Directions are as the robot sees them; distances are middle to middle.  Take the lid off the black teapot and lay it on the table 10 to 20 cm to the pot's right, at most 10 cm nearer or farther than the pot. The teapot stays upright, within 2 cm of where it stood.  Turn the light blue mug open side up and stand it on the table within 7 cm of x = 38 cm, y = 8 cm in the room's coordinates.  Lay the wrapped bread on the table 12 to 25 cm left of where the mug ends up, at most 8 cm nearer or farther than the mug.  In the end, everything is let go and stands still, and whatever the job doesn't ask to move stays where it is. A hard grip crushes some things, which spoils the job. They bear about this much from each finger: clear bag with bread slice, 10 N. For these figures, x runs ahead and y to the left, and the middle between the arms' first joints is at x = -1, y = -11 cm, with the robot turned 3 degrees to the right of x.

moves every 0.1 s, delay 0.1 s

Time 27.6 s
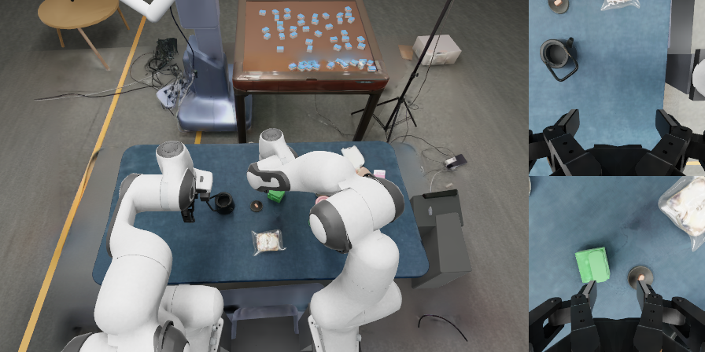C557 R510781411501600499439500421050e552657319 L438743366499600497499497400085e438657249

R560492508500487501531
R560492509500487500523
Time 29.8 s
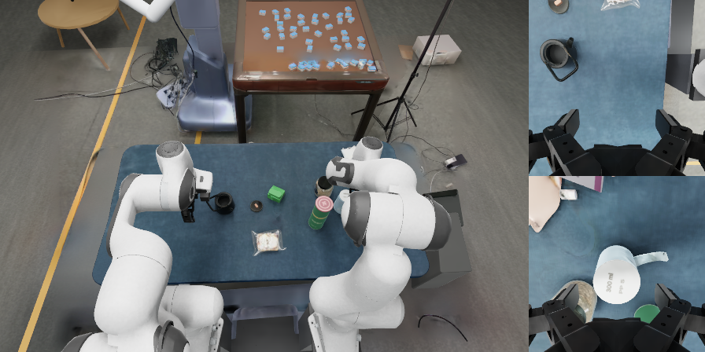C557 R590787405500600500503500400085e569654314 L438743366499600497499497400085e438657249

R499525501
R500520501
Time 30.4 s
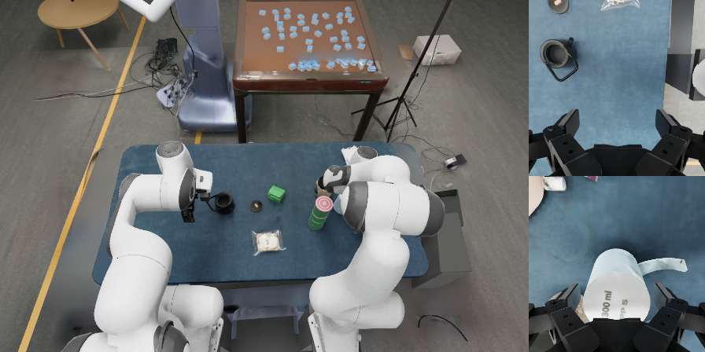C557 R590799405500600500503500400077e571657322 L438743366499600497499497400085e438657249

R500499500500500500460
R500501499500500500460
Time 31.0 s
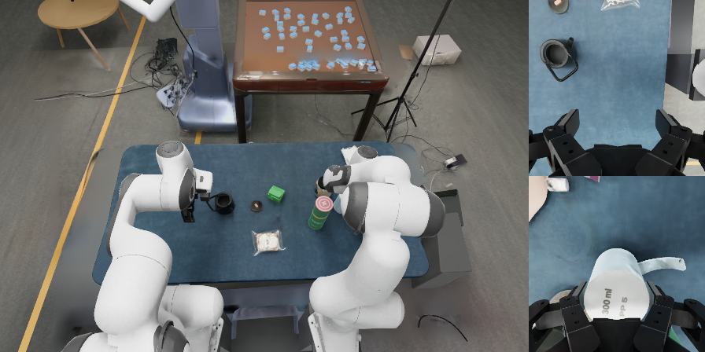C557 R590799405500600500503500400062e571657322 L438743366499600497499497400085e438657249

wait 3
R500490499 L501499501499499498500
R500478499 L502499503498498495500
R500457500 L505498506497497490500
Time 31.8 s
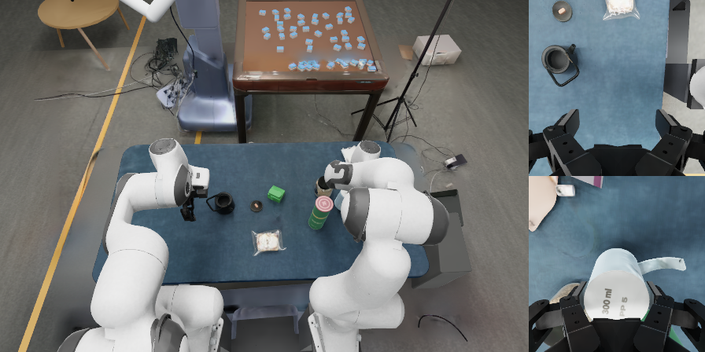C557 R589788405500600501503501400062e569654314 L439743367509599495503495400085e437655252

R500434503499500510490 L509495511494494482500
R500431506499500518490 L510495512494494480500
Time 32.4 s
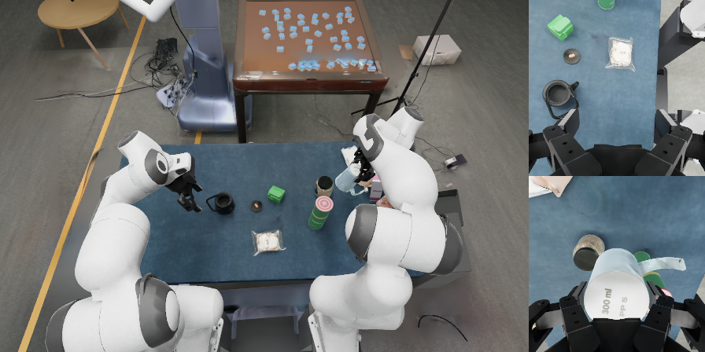C557 R585749406464593498502499400062e569650301 L445740373549587489513480403085e432651267

R441474492499500525490 L509494513494494481500
R433490488499500523490 L510494512494494481500
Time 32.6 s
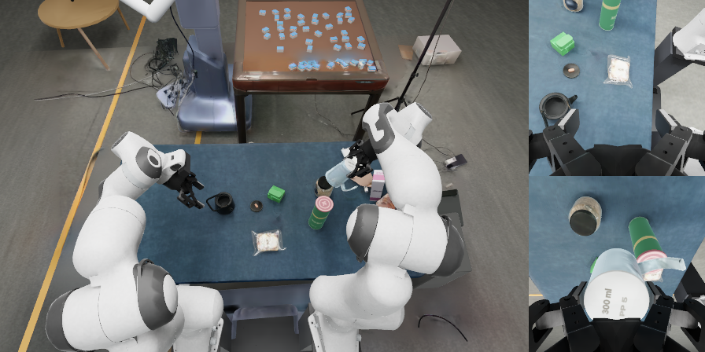C557 R574741405446584496503498400062e569650300 L447739376561579488514474405085e431650272

R433495488500500521490 L511494512494493481500
R435495487500500520490 L511496511495493481500
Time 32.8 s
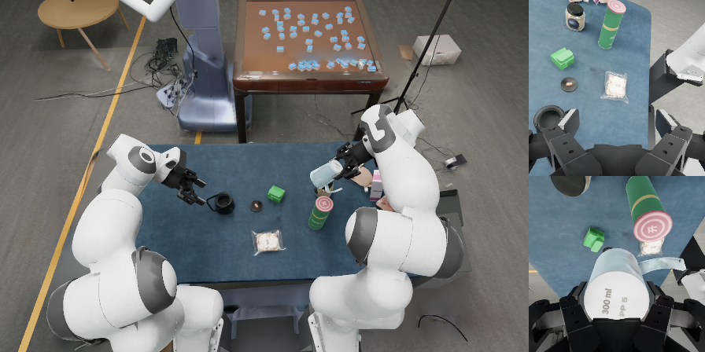C557 R560739402433574495504497400062e568650299 L449738378572569488515468407085e430649277

R435495487500501521490 L511497510495493481500
R435495487500501521490 L511497509494493480500
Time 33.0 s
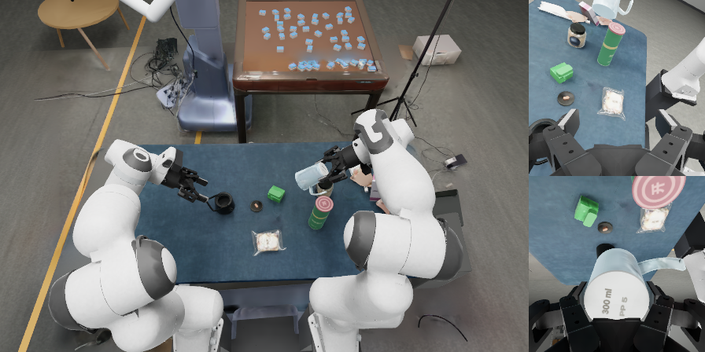C557 R547739399423563495504497400062e567649298 L451737380581558490515462409085e430649282

R434496488500500521490 L511497509494493480500
R434495487500500521490 L511498508495494481500
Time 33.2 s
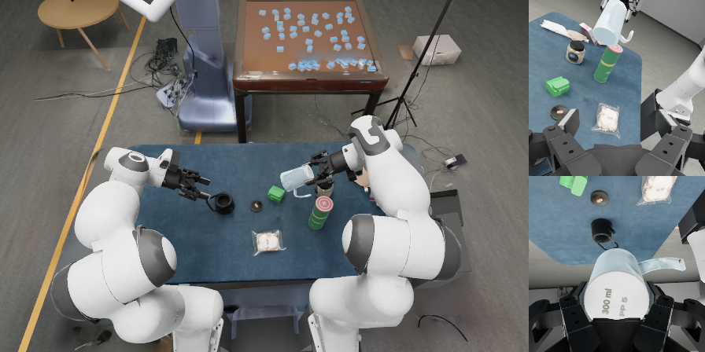C557 R533738396414550495504497400062e566649297 L454736382589545492514456411085e429649287

R434494488500500521490 L511498506495494482500
R435496488500501521490 L512499505495493481500
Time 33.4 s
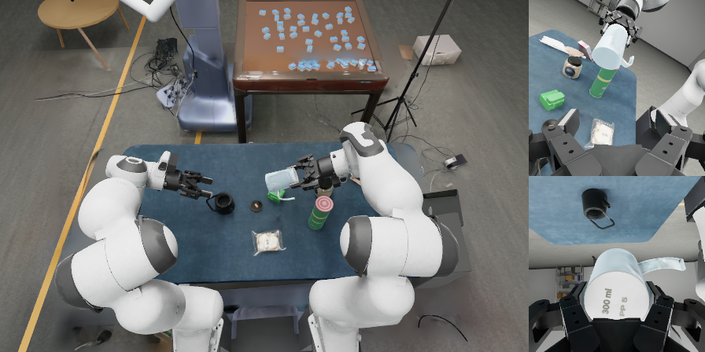C557 R519737393407536494505496400062e565649297 L456736383595532495512451414085e429649292

R435497489499500521490 L511500504495493481500
R442496490500500519490 L510501503495494484500
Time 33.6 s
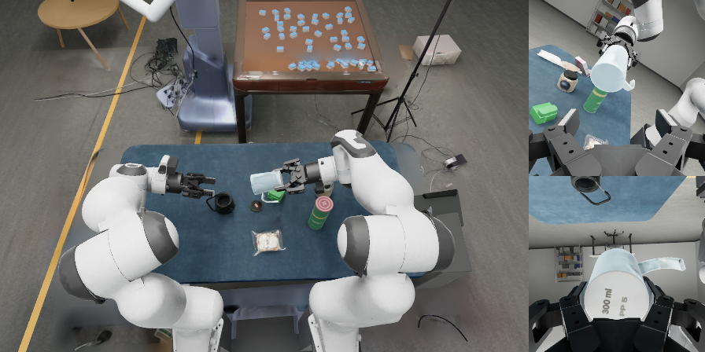C557 R509737391403525494505496400062e564650299 L458735384598522498510448415085e429650296

R449495492500500517490 L509500502496495486500
R468496495500501511490 L506499502498496490500
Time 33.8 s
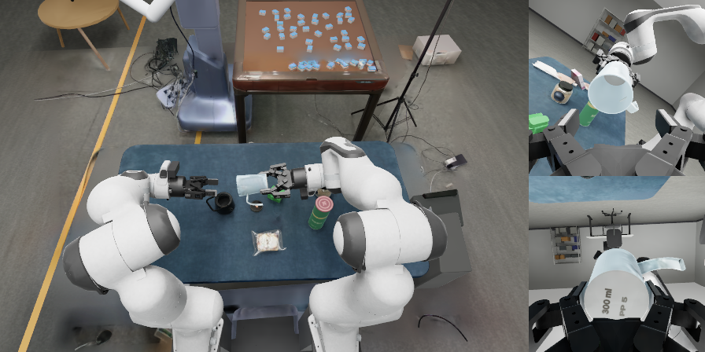C557 R494736388401508493506496400062e562650303 L461736384600507502506443418085e429651301

R482497497500501506490 L504500501498497493500
R496497500
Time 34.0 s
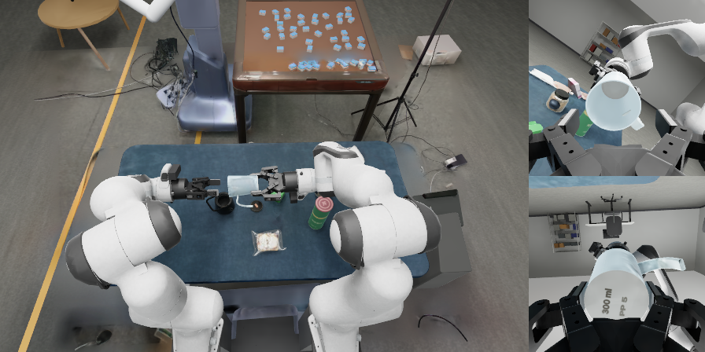C557 R487736386400502494506496400062e561651306 L462736384600501505504441419085e429651303

R499496500
R499497499
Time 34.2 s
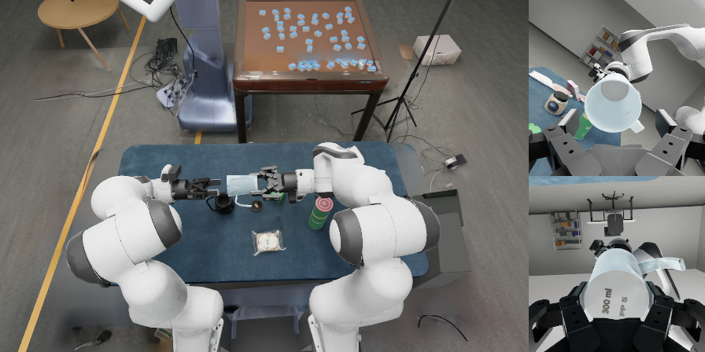C557 R487736387400501495505496400062e561651306 L462736385600499506504441420085e429651304

R499497499
hold
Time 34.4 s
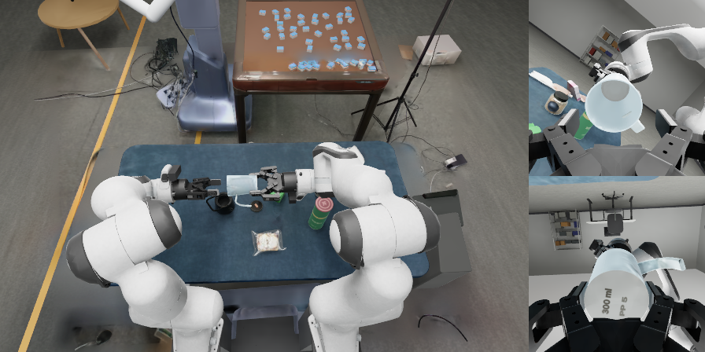C557 R487736386400500495505496400062e561651306 L462736385600499506504441420085e429651304

hold
hold
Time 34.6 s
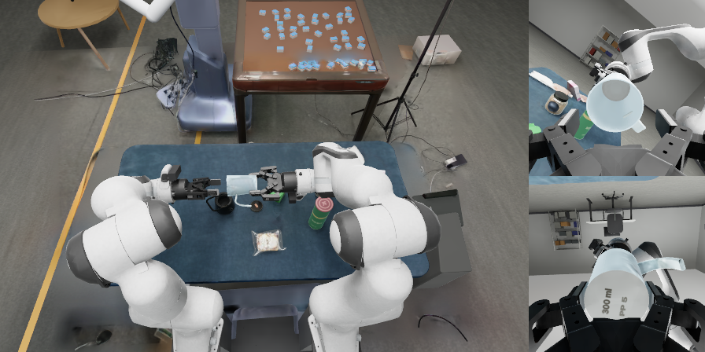C557 R487736386400500495505496400062e561651305 L462736385600499506504441420085e429651304

hold
L507500502
L515500504
L522501504
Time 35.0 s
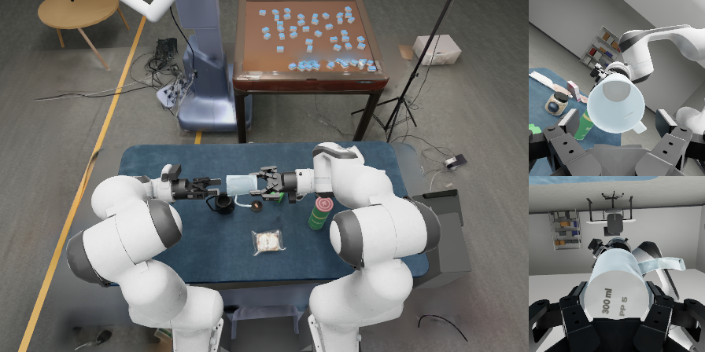C557 R487735386400500495505496400062e561651305 L462736385600499506504441420085e429651304

L523500502
L519499500
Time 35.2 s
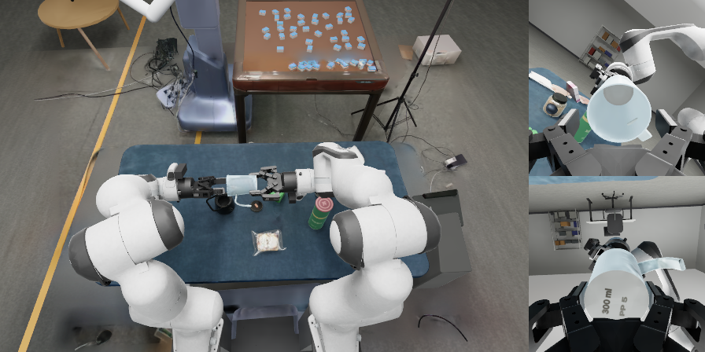C557 R487735386400500495505496400062e561651305 L468736386600499505504440420085e430651304

L517499500
L510500500500500501460
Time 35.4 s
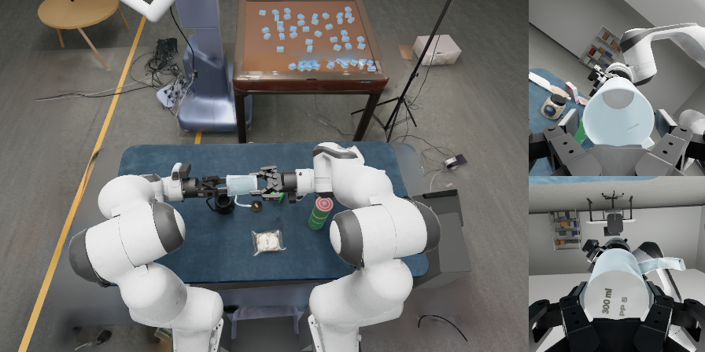C557 R487735386400500495505496400062e561651305 L472736386600499506504440420085e431651303

L504500500500500501460
L500499499500500500460
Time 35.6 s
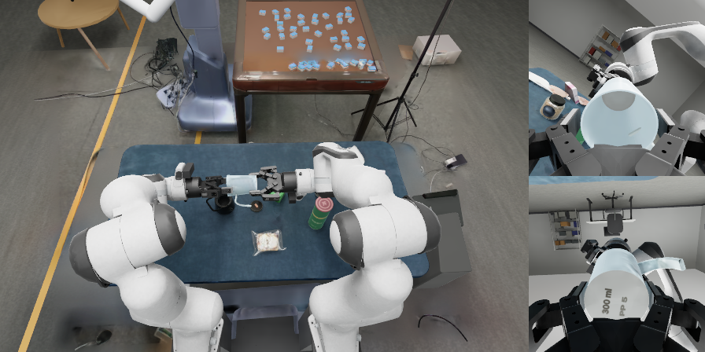C557 R487735386400500495505496400062e561651305 L474736387600499505504440420077e431651303

L500500499500500500460
L500501499500500500460
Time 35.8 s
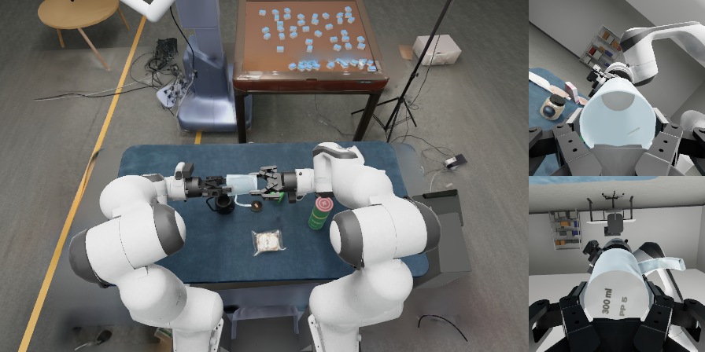C557 R487735386400500495505496400062e561651305 L473735387600499505504440420071e431651302

L500501500501500500460
L500501500501500500460
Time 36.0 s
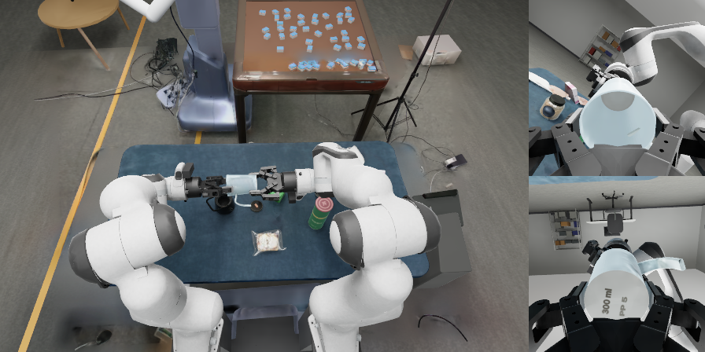C557 R487735386400500495505496400062e561651305 L474735386600499505504440420071e431651302

hold
R501500500500499500523
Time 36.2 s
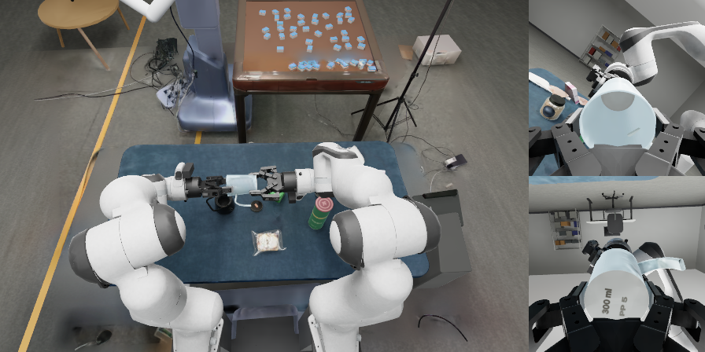C557 R487735386400500495505497400062e561651305 L474735386600499505504441420071e431651302

R501500500500499500523
R501500500500500500523
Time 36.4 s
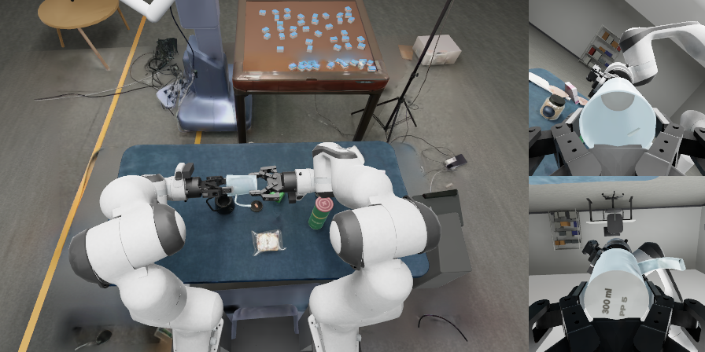C557 R487735386400500494506497400065e561651305 L474736386600499505504441419071e431651302

R501501502500501500516
R511502501500500500508 L490500498499500501490
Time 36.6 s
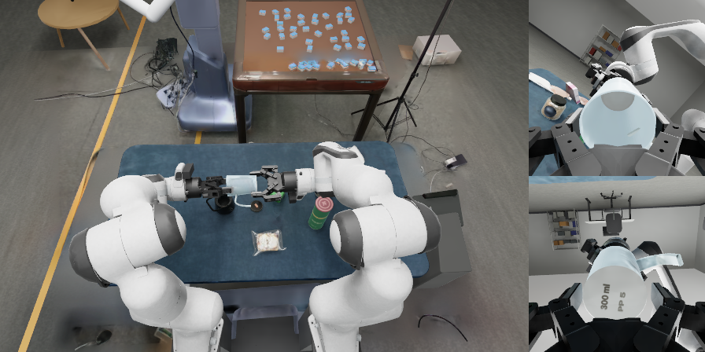C557 R487735386400500494506496400081e561651306 L473736387600499506504441419071e431651303

R522501500 L479503497
R536501497501500489500 L475514493499500512490
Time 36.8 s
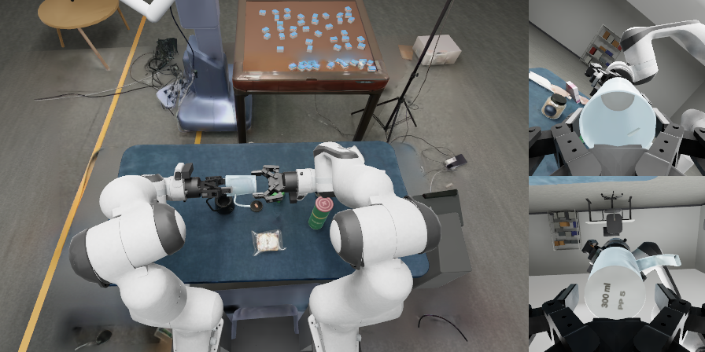C557 R488735386400500494506496400085e561651306 L473736387600500506504441419071e431651303

R540502493501500478500 L480523490499501521490
R539499489501500471500 L487527489499500528490
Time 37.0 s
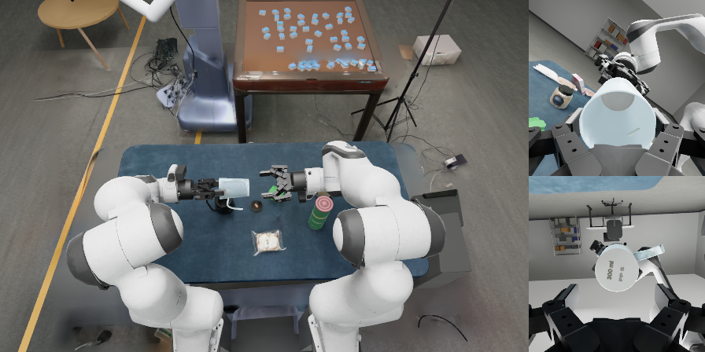C557 R495737387400504494506496400085e563651305 L466739385600505506508441420071e430651302

R538499487501500473500 L487527486499500527490
R542506489501500473500 L485533486499500527490
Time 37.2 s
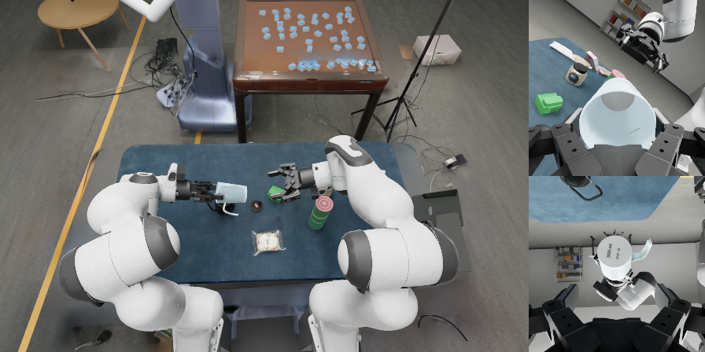C557 R503736385404526494505497400085e563649291 L463744384597525505519443420071e429649294

R543505490501500473500 L486532487499500527490
R542502490501500473500 L485532488499500527490
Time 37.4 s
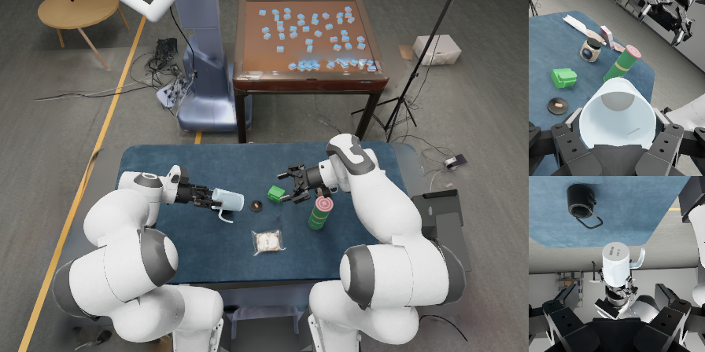C557 R515737382413549495505497400085e562649281 L459753380587549505533448421071e430649285

R541502489501500473500 L485531486499500527490
R543505489500500473500 L484532486499500527490
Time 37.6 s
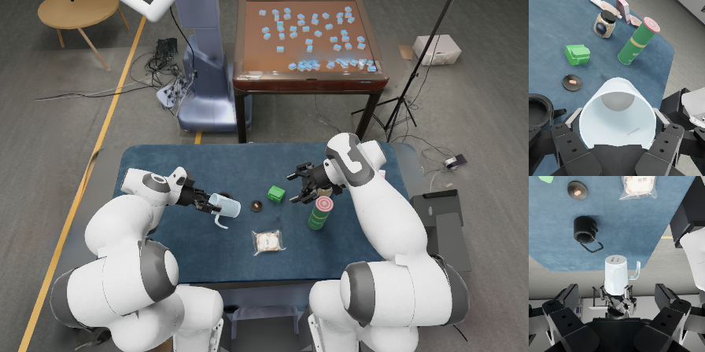C557 R523738380424565495504498400085e561649273 L456760378576565504543455422071e431649280

R543503490501501472500 L484533487499499528490
R542502490501501472500 L487533489499499528490
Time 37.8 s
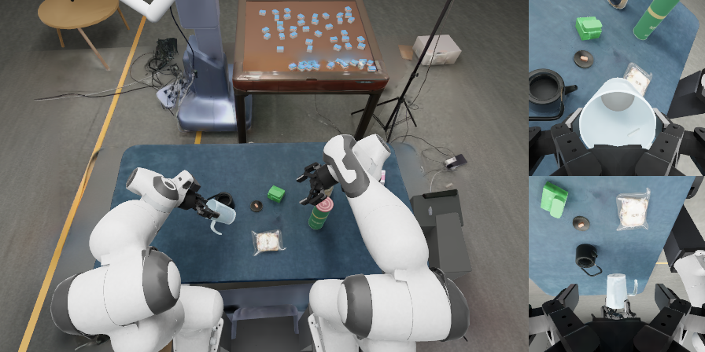C557 R532739378438579496504498400085e559651268 L453766375562579503551463422071e432649277

R542502490501500473500 L488534491499500528490
R543503489501500473500 L492533495499500527490
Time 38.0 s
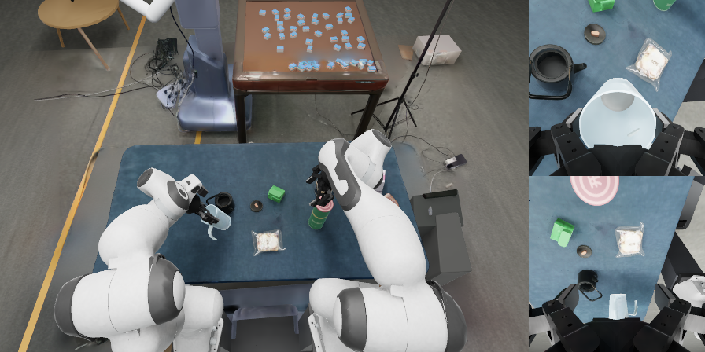C557 R541739377455589497503499400085e557652263 L450773373545589502557473423071e435649275

R544503491501501473500 L494533498499500527490
R537502491501501476500 L496533500499500526490
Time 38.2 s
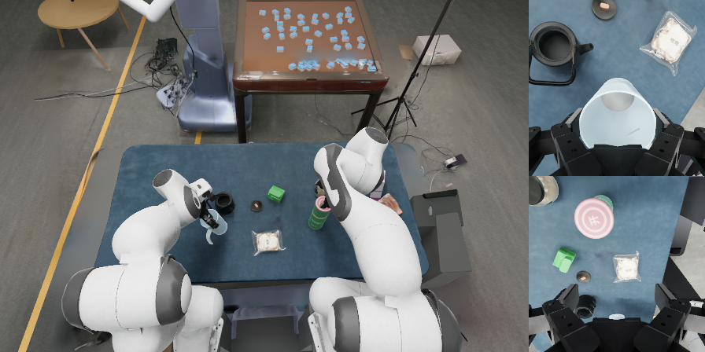C557 R548739375469595498503499400085e555653260 L449778372531595501561481423071e437649276

R531502492501500479500 L497532501499500525490
R521501496501500487500 L498528502500499515490
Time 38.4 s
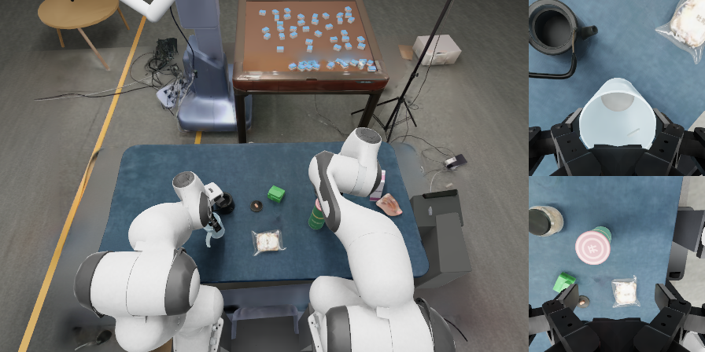C557 R556739373487599499502499400085e552655257 L448785372513599500563492423071e440649282

R513501498501500492500 L498524502501499505490
R505500500e493502499 L497518501
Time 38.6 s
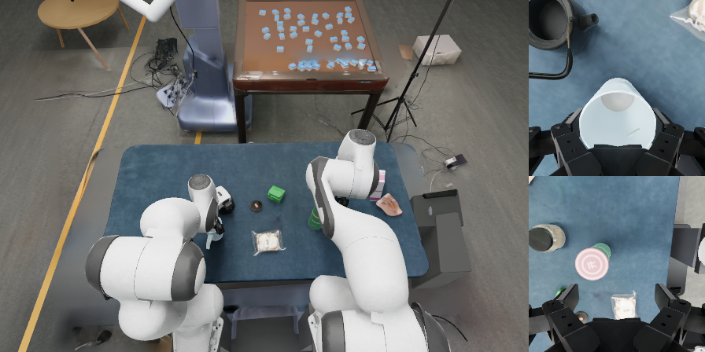C557 R562740372498600500503500400085e549656255 L448793372500600499564499423071e442649290

R502500500e493501500 L498514500
L500506501500501500514
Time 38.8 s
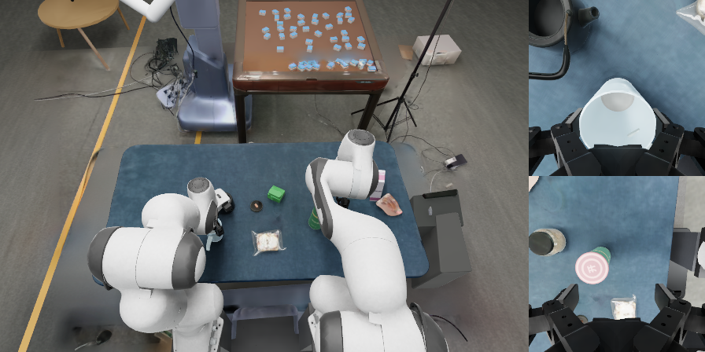C557 R563740372500600500503500400085e549656255 L448796372501600499564499423071e442649294

L500502501500500500514
L500499501500500500514
